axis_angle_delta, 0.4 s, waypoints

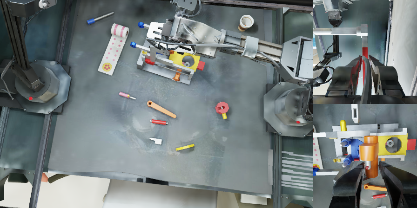R 129 -2 195, 26 -1 -97, -24 -97 -6, 22. L 328 -16 264, -20 -98 2, 98 -20 4, 9. Camera -196 22 919, 19 1 -98, 9 -100 1

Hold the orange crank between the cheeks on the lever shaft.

right position: 0.3 1.3 0.2; rotation: 0.90 0.45 -0.01 1.2; gripper: 0.0
left position: 0.0 -0.1 0.1; rotation: -0.65 0.59 -0.48 0.2; gripper: 0.0
